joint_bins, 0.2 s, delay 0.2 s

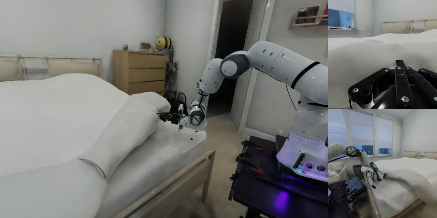R joints -3 65 -13 -96 152 95 18, 781 -56 168, 92 37 12, 37 -93 0, 1. Camera 200 809 561, 49 -81 -32, -85 -53 6

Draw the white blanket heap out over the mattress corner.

118 132 139 136 122 127 122 1
